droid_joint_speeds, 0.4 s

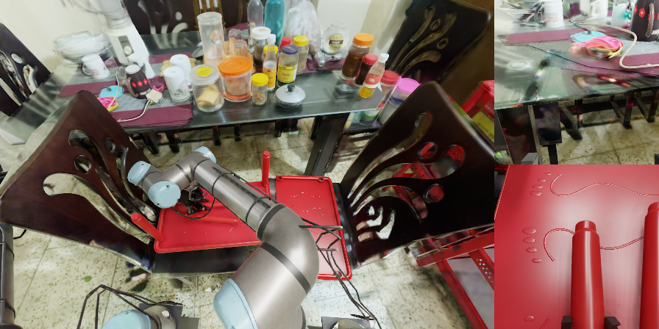R joints 139 -47 59 -81 -113 -46, 425 201 130, 7 -50 -86, -99 -15 0, 27. L joints 139 -100 113 -150 -130 -148, 374 703 436, 85 1 -52, 0 -100 -2, 87. Camera 61 -20 909, 60 6 -80, 6 -100 -3

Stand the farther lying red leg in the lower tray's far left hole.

[0.00, -0.03, -0.10, 0.12, 0.01, -0.01, 1.00, 0.00, 0.00, 0.00, 0.00, 0.00, 0.00, 0.00]
